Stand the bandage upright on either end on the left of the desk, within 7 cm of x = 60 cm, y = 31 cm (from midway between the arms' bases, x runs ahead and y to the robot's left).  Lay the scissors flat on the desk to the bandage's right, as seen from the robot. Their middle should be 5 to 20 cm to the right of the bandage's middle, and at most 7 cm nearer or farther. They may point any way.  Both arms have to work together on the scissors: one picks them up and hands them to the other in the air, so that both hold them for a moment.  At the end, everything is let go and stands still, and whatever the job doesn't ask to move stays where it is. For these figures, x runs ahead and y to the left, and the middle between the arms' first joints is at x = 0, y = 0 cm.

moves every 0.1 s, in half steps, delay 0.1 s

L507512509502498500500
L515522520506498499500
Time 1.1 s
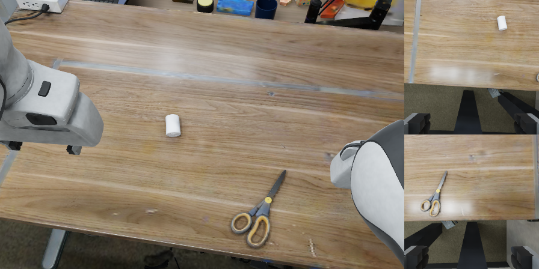C559 R567628305499600499599500484079e551540192 L440624323502600501600498492079e427540207

L529542537510496501500
L542562549512494501500
L550572550512492501500
L555580554512492501495
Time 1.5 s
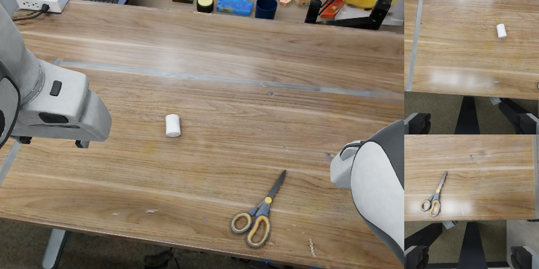C559 R567628305499600499599500484078e551540192 L442627328502600508600499493078e428539211

L555580556512492501495
L555582558514490500500
L541564543510492499500
L541564543510492499500
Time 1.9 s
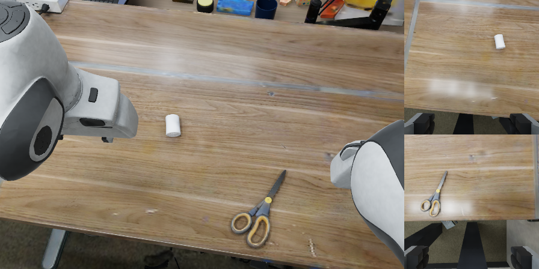C559 R567628305499600499599500484078e551540192 L449637336501599516600500495071e430535223

L540564548510492499500
L545570557514492500500
L536558546510492501500
L536562552510492501500
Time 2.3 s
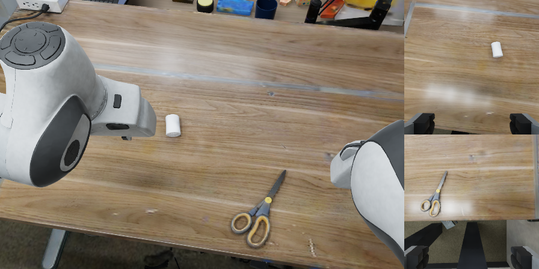C559 R567628305499600499599500484078e551540192 L455645342501598522600500498071e433534234

L539564558510492501500
L544570565514492500500
L536560552510494499500
L541564554510492497496
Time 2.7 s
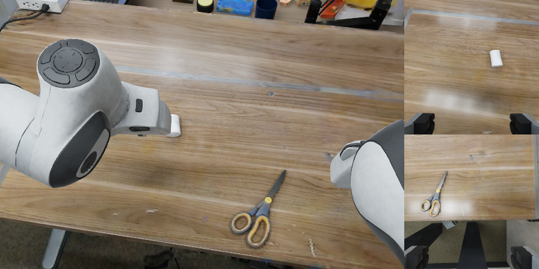C559 R567628305499600499599500484078e551540192 L460652348498596529600502501071e436534247

L543566559512492497500
L548572565514492498500
L541560554509492495500
L543566557509492495500
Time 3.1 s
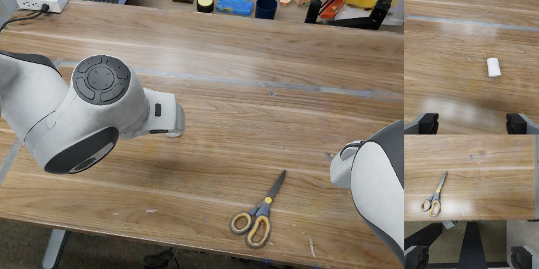C559 R567628305499600499599500484078e551540192 L465660355496593535600503503064e436537261

L544568561511492495500
L550574566514492496500
L543562555509494495500
L543562553507494495500
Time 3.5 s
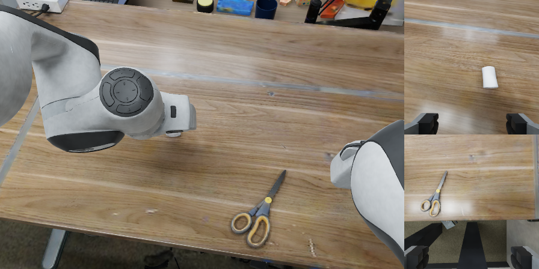C559 R567628305499600499599500484078e551540192 L470667362495591541600502506064e436542274

L536558550508494497500
L532554547510494497500
L527548543508494499500
L525544537508494499500
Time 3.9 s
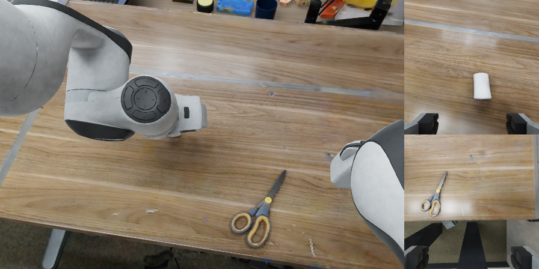C559 R567628305499600499599500484079e551540192 L475674367496589545600501508064e440547283

L518536530506496499500
L513530527506496501500
L511526523504496502500
L509524521504496502500
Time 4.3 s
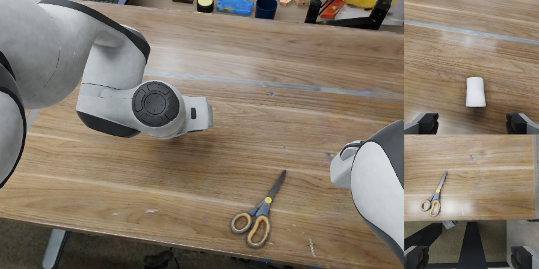C559 R567628305499600499599500484079e551540192 L478678371496588547600499509064e442551288

L509524521504496503500
L508526519504496503500
L508524517504496503500
L506520513
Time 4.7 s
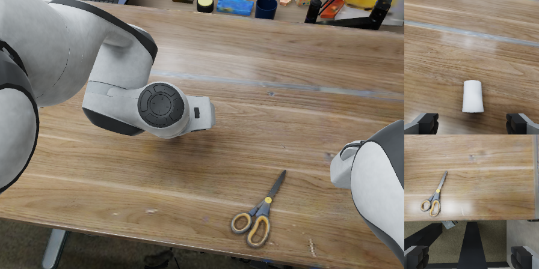C559 R567628305499600499599500484079e551540192 L480680373496587548600500510064e443552290

L503516510
L499512508
L499510506
L499510506
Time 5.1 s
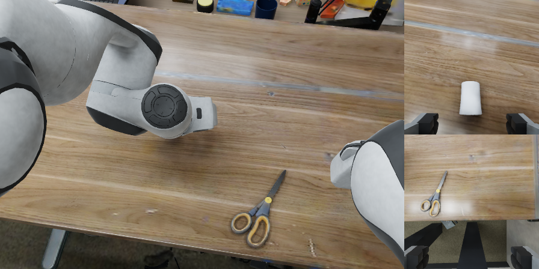C559 R567628305499600499599500484079e551540192 L480680374495587549599500510064e444553291

L499510506
L498510504
L498510504
L498510504
L498510504
L498510504
L498510504
L500510504
L500508504
L500504502
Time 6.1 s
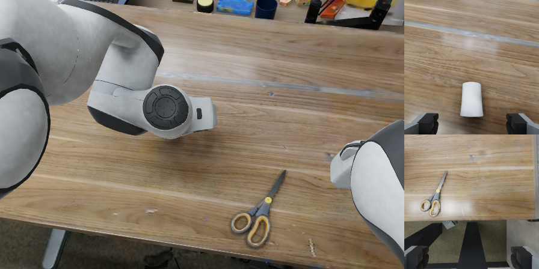C559 R567628305499600499599500484079e551540192 L480681374494587549599500511064e444554292

hold
hold
hold
L500508504
L499514506
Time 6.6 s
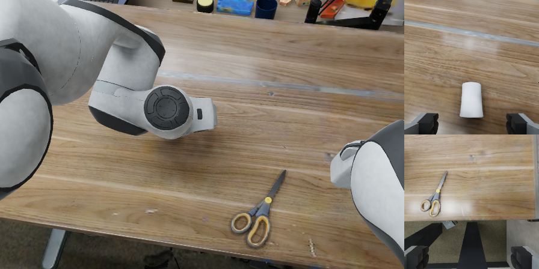C559 R567628305499600499599500484079e551540192 L480682374494587549599501511064e445555292

L499532512
L498546518
L499558524
L499562526
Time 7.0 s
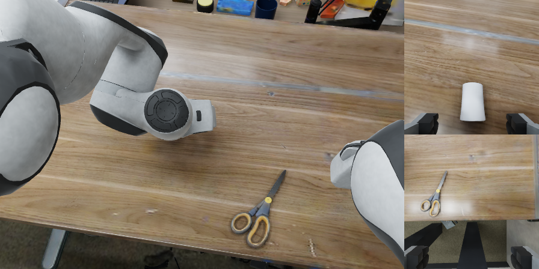C559 R567628305499600499599500484079e551540192 L479685376494587550599501511064e445557294

L501550522
L503544522
L502534520
L502528518
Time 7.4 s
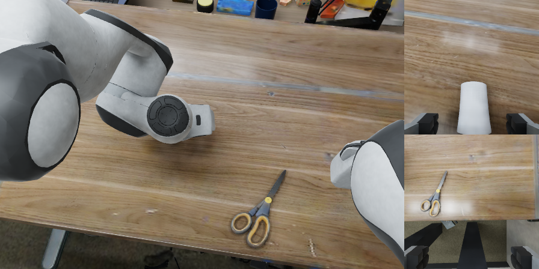C559 R567628305499600499599500484079e551540192 L479693378493587549599501511064e446562300

L502524514
L499522512
L499516510
L499516510
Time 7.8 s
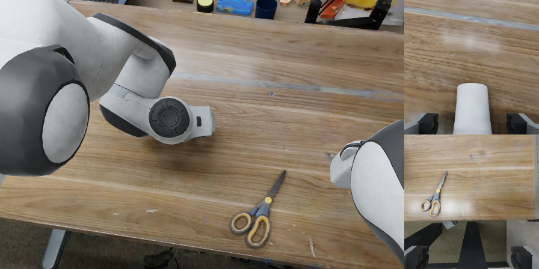C559 R567628305499600499599500484079e551540192 L479696380493587550599501511064e447565302

L499516510
L499512508
L499510506
L499508506
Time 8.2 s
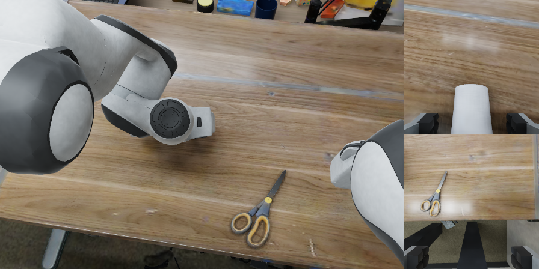C559 R567628305499600499599500484079e551540192 L479698381493587550599501511064e447567303

L498506504
L497504504
L496502502500500498495
L496500502500500498495
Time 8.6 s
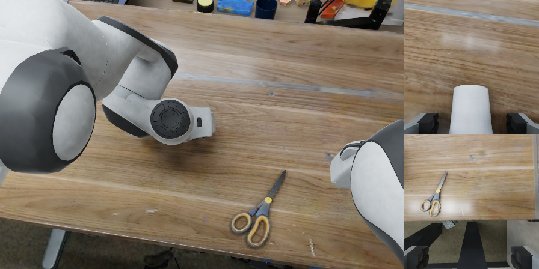C559 R567628305499600499599500484079e551540192 L479699381493587550599501511064e447568304

L498500500500500498495
L498500500500500498495
L498500500500500498495
L498500500498500498495
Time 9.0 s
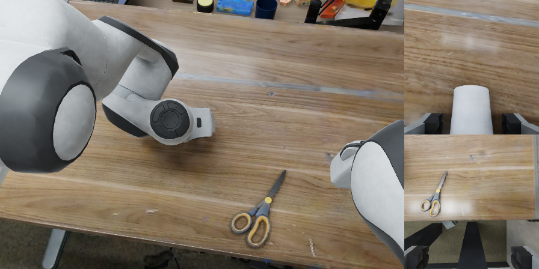C559 R567628305499600499599500484079e551540192 L479699381494586550599501511050e447568304

L498500500498500498495
L498500500498500498495
L498500500498500498495
L498500500498500498495
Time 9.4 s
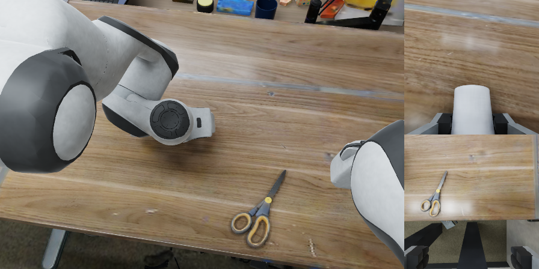C559 R567628305499600499599500484079e551540192 L479699381494586550599501511042e447568304

L498500500498500498495
L498500500498500498495
L500500500498500498495
L502500500498500498495
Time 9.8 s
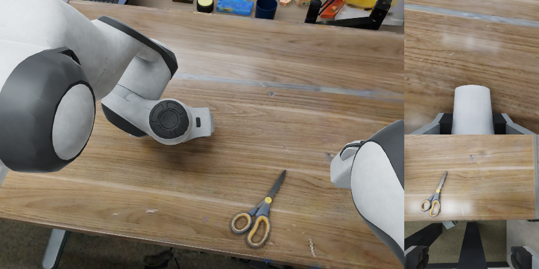C559 R567628305499600499599500484079e551540192 L479699382493586550599501511031e447568304

L504500500498502498495
L506500497498502498495
L506500497498502498495
L506500497498502498508
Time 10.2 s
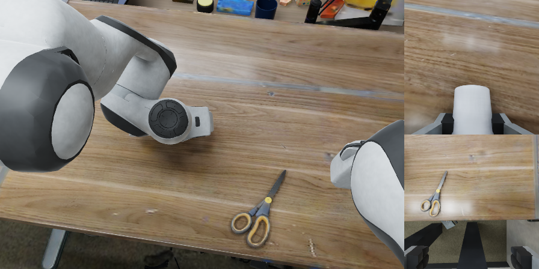C559 R567628305499600499599500484079e551540192 L478699382493586550599501512030e447568304

L506500497
L506500497
L504500498
hold
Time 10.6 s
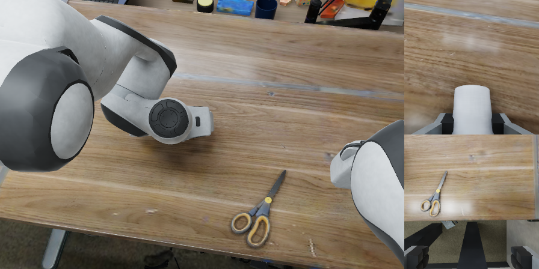C559 R567628305499600499599500484079e551540192 L479699382494586550599501512030e447568304

hold
hold
R497508506498502500500 L502490500
R493518513496504502500 L502478500
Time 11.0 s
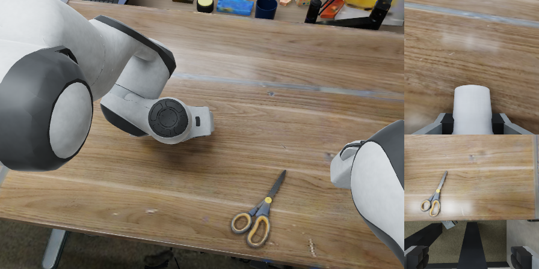C559 R567628305499600499599500484079e551540193 L479699382494587549599500511030e446568304

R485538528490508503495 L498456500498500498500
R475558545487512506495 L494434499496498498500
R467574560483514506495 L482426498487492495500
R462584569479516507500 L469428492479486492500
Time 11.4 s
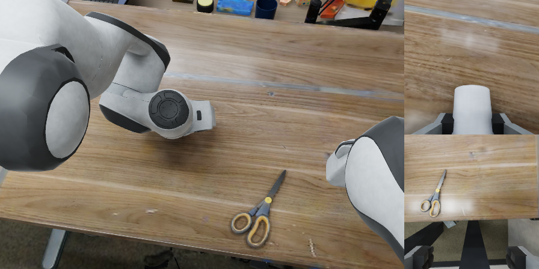C559 R565633307498600495598501480071e552537200 L480694384495588547599499513030e444566303

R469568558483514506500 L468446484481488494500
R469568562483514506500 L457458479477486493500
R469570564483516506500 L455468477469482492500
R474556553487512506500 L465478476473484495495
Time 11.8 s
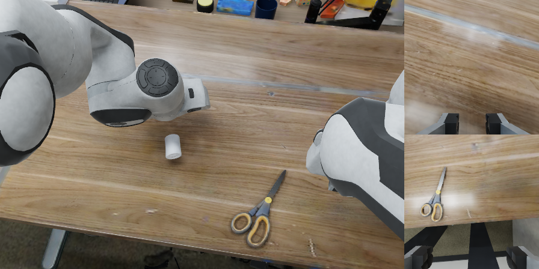C559 R562642313495599487597502475071e553534215 L476688386498593538598494520024e439562301

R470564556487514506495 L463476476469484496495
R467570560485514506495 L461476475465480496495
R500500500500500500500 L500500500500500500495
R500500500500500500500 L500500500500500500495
